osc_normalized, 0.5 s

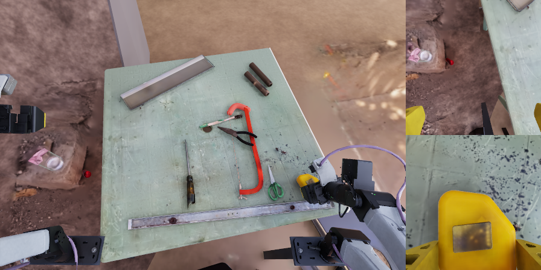R 194 -392 37, 44 13 -89, 35 -94 3, 59. L 278 441 313, 48 1 -88, -1 -100 -1, 94. Camera -26 -18 782, 49 0 -87, 0 -100 0

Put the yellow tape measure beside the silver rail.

[-0.002, 0.002, -0.001, 0.002, 0.001, 0.003, -0.60, 0.000, 0.000, 0.000, 0.000, 0.000, 0.000, -1.00]
